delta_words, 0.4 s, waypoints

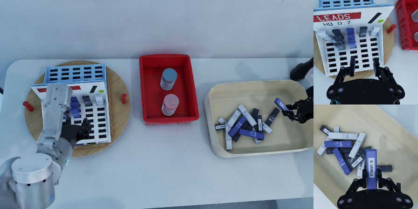R 493 742 281, -44 85 28, 64 8 77, 19. L -142 662 196, 6 76 65, 100 -5 -3, 35. Camera 868, 9 93 36, 100 -10 0

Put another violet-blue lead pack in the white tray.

R left 135 up 34 near 46 tipaway 3 ccw 18 tipleft 10 close 13 L right 126 up 6 near 18 tipaway 10 cw 24 tipright 8 open 1
